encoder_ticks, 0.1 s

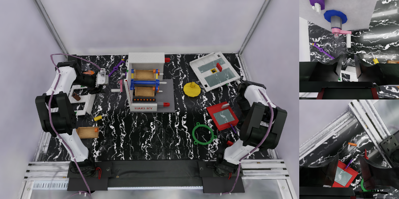R joints -20 93 60 -76 39 113, 175 -456 91, -44 -51 -73, -80 60 6, 65. L joints 7 105 86 -64 47 102, 383 258 146, 18 -72 -67, -96 2 -27, 39. Camera -183 11 959, 52 1 -86, 0 -100 -1
1820,3105,2730,1183,2487,3333,65,2122,3243,3026,1319,2584,3208,39

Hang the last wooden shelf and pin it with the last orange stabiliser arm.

1842,3100,2695,1206,2530,3316,65,2122,3243,3026,1319,2584,3208,38
